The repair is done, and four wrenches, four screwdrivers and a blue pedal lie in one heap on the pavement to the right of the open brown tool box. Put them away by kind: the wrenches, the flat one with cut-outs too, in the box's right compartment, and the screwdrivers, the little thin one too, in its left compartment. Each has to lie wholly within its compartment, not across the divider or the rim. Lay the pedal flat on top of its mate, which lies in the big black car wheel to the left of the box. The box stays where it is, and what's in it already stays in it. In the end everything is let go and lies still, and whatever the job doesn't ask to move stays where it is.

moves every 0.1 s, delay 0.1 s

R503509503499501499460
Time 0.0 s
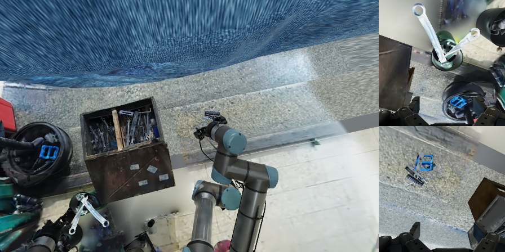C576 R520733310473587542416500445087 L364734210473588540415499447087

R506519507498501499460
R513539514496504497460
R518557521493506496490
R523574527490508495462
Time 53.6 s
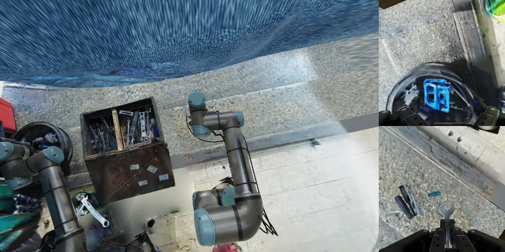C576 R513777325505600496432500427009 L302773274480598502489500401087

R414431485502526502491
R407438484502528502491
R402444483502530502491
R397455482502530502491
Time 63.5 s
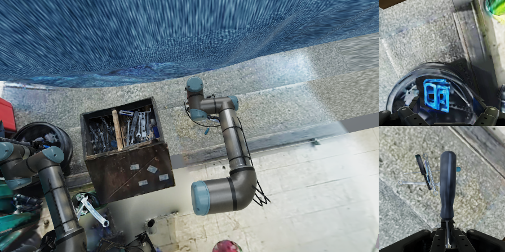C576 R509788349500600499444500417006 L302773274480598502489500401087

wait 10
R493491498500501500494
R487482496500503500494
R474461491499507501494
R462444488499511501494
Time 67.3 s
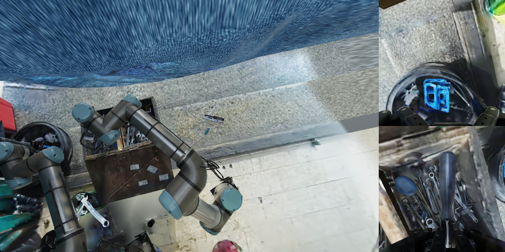C576 R383764310479598503403479511006 L302773274480598502489500401087

R493529498500500500514
R496521499500500500511
R498514499500500500511
R499509499500500500511
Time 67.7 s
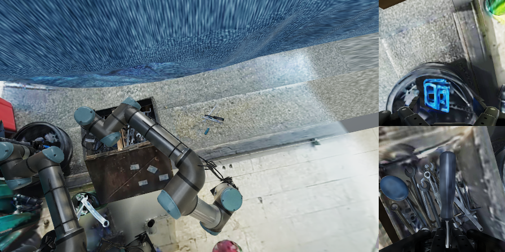C576 R381770309479598503403479511012 L302773274480598502489500401087

R499506499500500499505
R499503500
R499502500
R499502500
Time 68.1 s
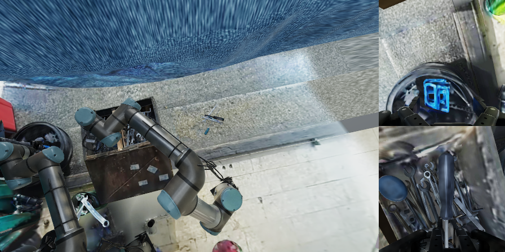C576 R381771309479598503403479511017 L302773274480598502489500401087

hold
R499502500
hold
hold
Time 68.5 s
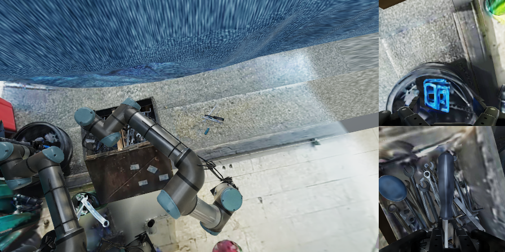C576 R381772309480598503403480511017 L302773274480598502489500401087

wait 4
R503488499
R505477499
R512456499
R519437500
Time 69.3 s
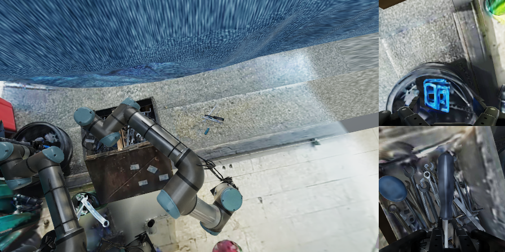C576 R381770309480598503403480511017 L302773274480598502489500401087

R535436504
R549440508500498501500
R570456515500494502500
R587470521500490502500
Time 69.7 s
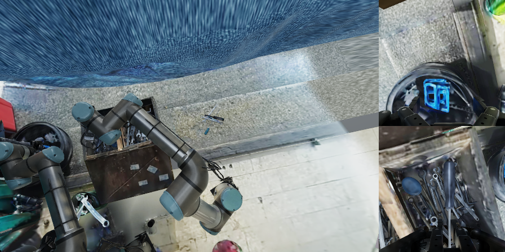C576 R388756310480598503403480510017 L302773274480598502489500401087

R600482524500486503500
R607489527501483503500
R610492527501480503500
R612494528501478504500
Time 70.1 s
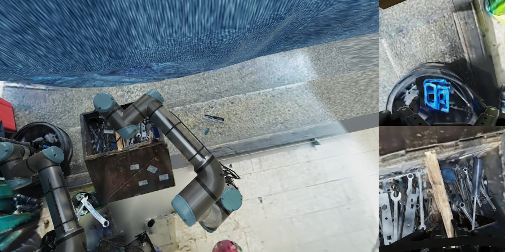C576 R411751316478598500402478500017 L302773274480598502489500401087

R613495528501475504500
R613495527500474504500
R613497527500472505500
R613499527500471505500
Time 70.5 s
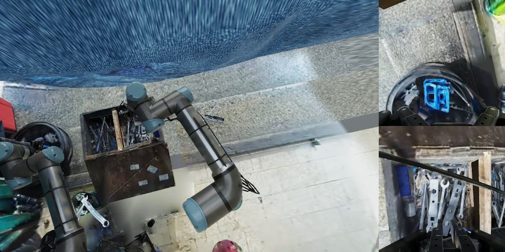C576 R438750323476597496405475481017 L302773274480598502489500401087

R613506527500470505500
R612512527499470505500
R610522526499469505509
R608530526499469505509
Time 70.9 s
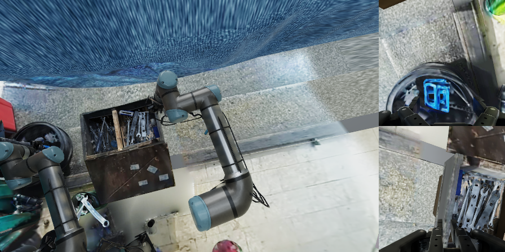C576 R469751331474596488415471456017 L302773274480598502489500401087

R604541524498469505509
R601550524498469505509
R596560522498469505500
R592568521497469504500
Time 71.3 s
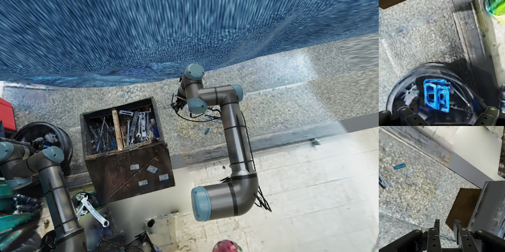C576 R490760337474595481428468438026 L302773274480598502488500401087

R588573521497470504500
R586577520497471504500
R585578520497472504500
R585579520497473503500
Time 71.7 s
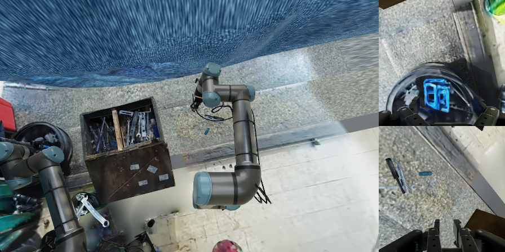C576 R512777343477593473447465423026 L302773274480598502488500401087

R585580520497475503500
R584580520497477503500
R579576519498480502500
R575571518498482502500
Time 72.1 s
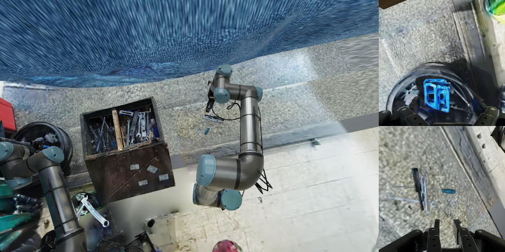C576 R535798349482592466468461414026 L302773274480598502488500401087

R562559514498486501500
R550547511499490501500
R536534508499493501500
R525524505499495500500
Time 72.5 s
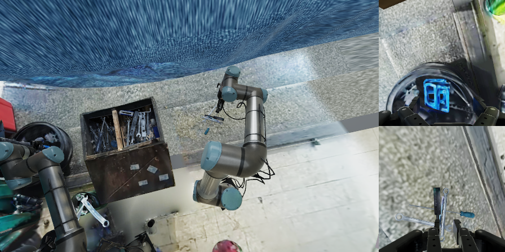C576 R548811352485592463477460411026 L302773274480598502488500401087

R515515503
R509509502
R505505501
R503502501
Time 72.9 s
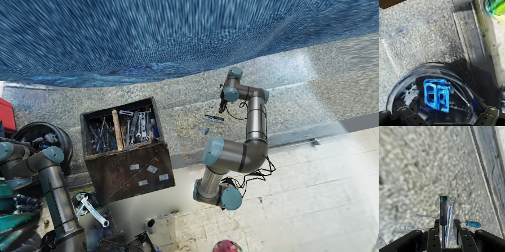C576 R552815353486591461480459411026 L302773274480598502488500401087

R502501501
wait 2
R500508497
R499517492
R497532485
R495545480
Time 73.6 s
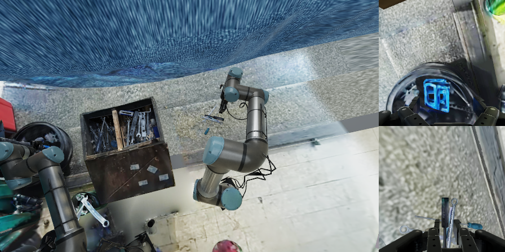C576 R553817352486591462480459411026 L302773274480598502488500401087

R494546479
R494544480
R495535484
R495528487
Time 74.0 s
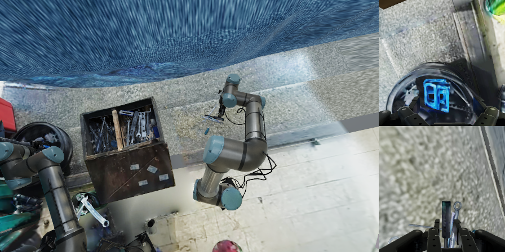C576 R552828348486591462480460411026 L302773274480598502488500401087

R496520490
R497514493
R497509495
R498505497
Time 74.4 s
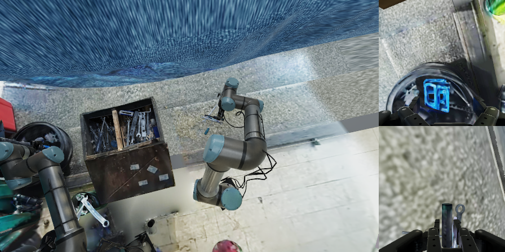C576 R551833346486591462480460411026 L302773274480598502488500401087

R498503498500501501474
R499502498500501501474
R499501498500501501474
hold
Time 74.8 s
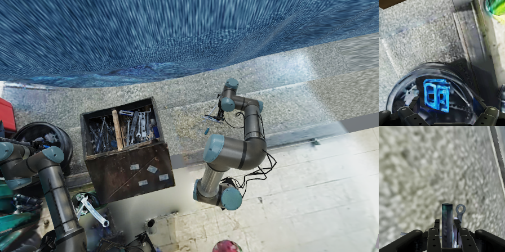C576 R551834345486591462480460411022 L302773274480598502488500401087

R499500499500500500482
R499500499500500500482
R499493499500500500482
R499486499
R499468499
R499452500
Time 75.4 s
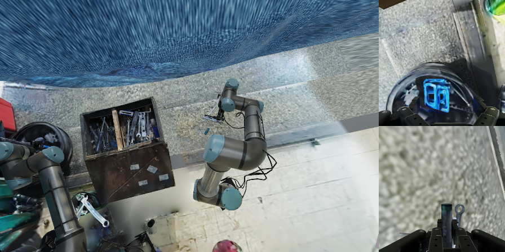C576 R551833345485591462480459411018 L302773274480598502488500401087

R494432499
R489416498501501499490
R476410495506514497490
R466408493511526494490
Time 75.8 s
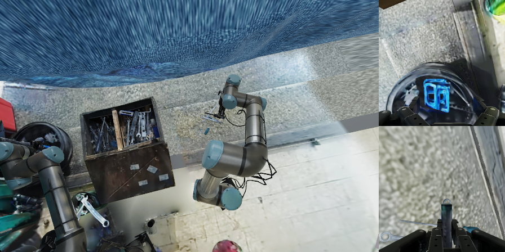C576 R550819345485591462479460411018 L302773274480598502488500401087

R460417491514534492490
R457426490515538491490
R462442490512532492490
R468454492510526493490
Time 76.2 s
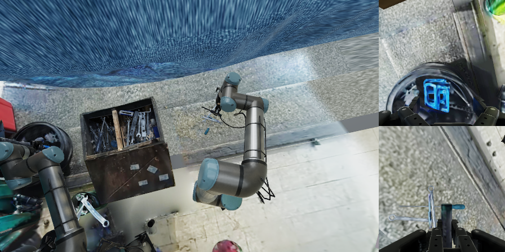C576 R541799343483595475456470415018 L302773274480598502488500401087

R476467493506518495490
R483477495504512497490
R489485497503507498490
R493491498502504499490
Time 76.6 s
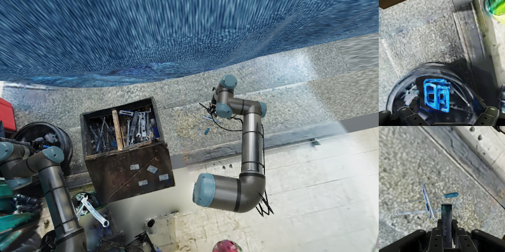C576 R535790342484598484440478423018 L302773274480598502488500401087

R496495499
R497497499
R498498499
R498499499
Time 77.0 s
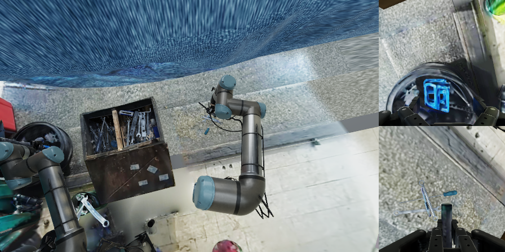C576 R534788342485598486438479424018 L302773274480598502488500401087

hold
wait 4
R492493497
R483486494500502500490
R465471488500505499490
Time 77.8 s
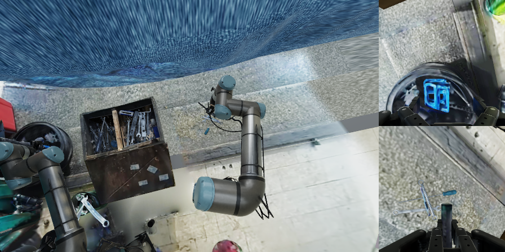C576 R533787341485598486438479424018 L302773274480598502488500401087

R449457483501509498490
R434446478501512498490
R424438474502515497490
R417434472502518497490
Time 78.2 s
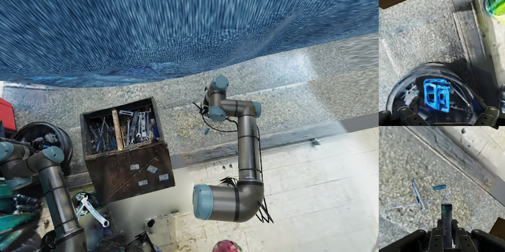C576 R522779338485598488433481428018 L302773274480598502488500401087

R414432470503520497490
R410435468503522496490
R407439467503524496490
R403447465502525495490
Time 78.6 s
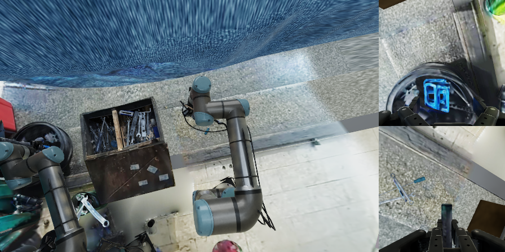C576 R501763331486599492422484440018 L302773274480598502488500401087

R400454464502526495490
R396464463502527495490
R394472463501527495490
R392482462501527495490
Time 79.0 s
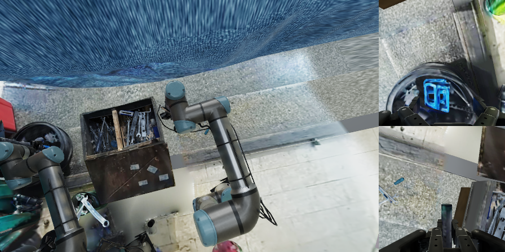C576 R477751322489599496410489458018 L302773274480598502488500401087

R391489462501527495490
R391496461501526495490
R390500461500525495490
R390503461500524495490
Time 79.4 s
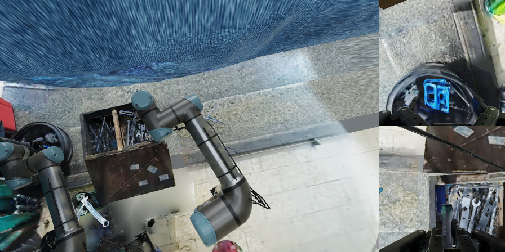C576 R451748313493600499403493479018 L302773274480598502488500401087

R390504461500523495490
R390505461500521495490
R390506461500520495490
R393511462500517496490
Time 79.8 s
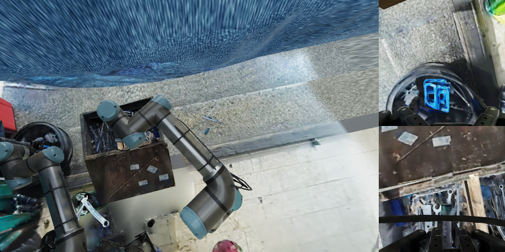C576 R425748304497600500400497498018 L302773274480598502488500401087

R397517463499514497490
R413533469499510498490
R429548474499506498490
R451555482500503499490
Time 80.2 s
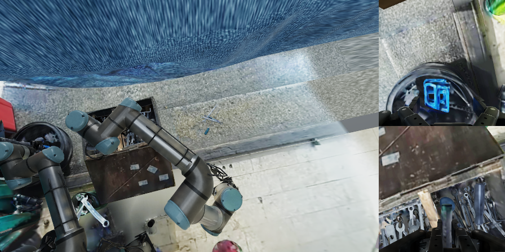C576 R400752295499600500401499510018 L302773274480598502488500401087

R469557489
R482549494
R491540497
R496529499500501500514
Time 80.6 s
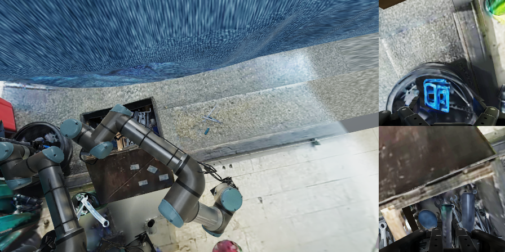C576 R391764292500600500401500512018 L302773274480598502488500401087

R498521500500500500511
R499514500500500500511
R500508500500500500511
R500505500500500500508
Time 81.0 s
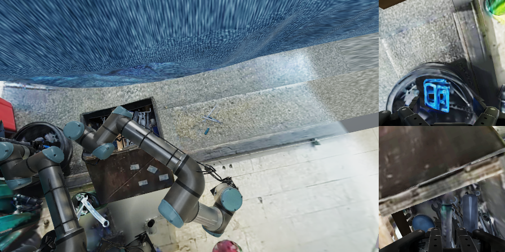C576 R390770292500600500401500512025 L302773274480598502488500401087

R500502500
hold
hold
hold
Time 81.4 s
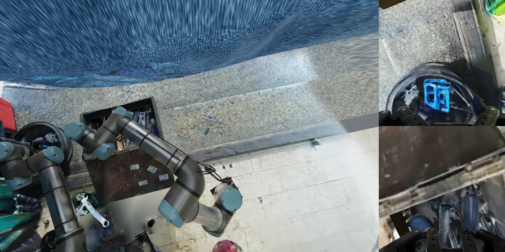C576 R390771292500600500401500512028 L302773274480598502488500401087

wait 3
R500488501
R500476501
R504456502
R508440504
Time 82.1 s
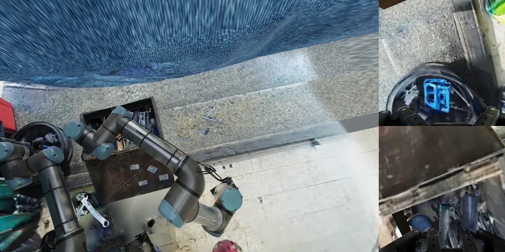C576 R390768292500600500401499512028 L302773274480598502488500401087

R525443511500499499500
R540449518499497499500
R564464528499492499500
R582474535500488500500
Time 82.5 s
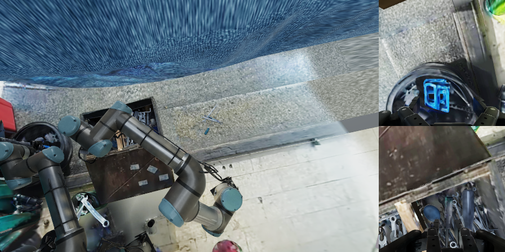C576 R395755294500600500401500511028 L302773274480598502488500401087

R596485541499483500500
R604492544499480500500
R608495545499476500500
R610497546499474500500
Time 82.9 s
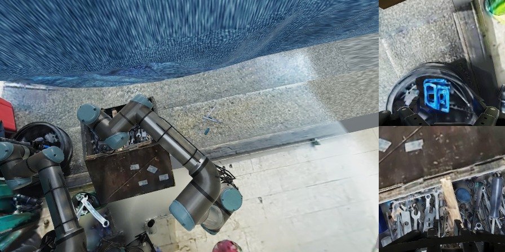C576 R416750304500600499400500499028 L302773274480598502488500401087

R611497546499472500500
R611498546499470500500
R612501546499468500500
R611504546499467500500
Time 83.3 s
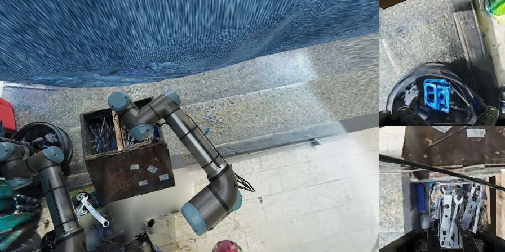C576 R443749315500600499403500476028 L302773274480598502488500401087

R610515546499466499500
R608524545499466499500
R603540543499466499500
R599552541499466499500
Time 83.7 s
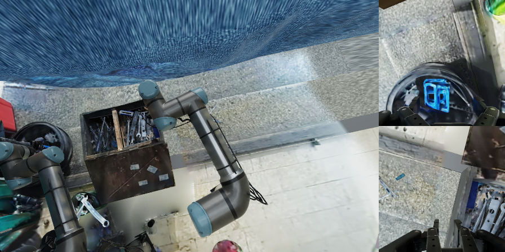C576 R469752326501600498413500450028 L302773274480598502488500401087

R590567537499467499500
R583578534499467499500
R574589530499468499500
R568595527499469499500
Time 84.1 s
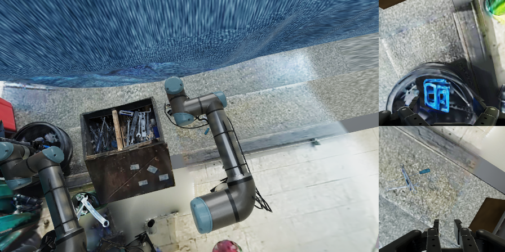C576 R491766336502600498431500428028 L302773274480598502488500401087

R564599525500471499500
R562603524499473499500
R558599523499476500500
R554595521499479500500
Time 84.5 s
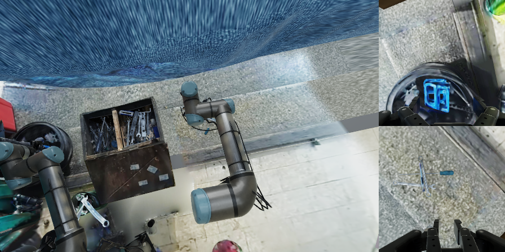C576 R507789343503600498451500413028 L302773274480598502488500401087

R545579517499484500500
R537565513500488500500
R527547509500492499500
R519533506500494499500
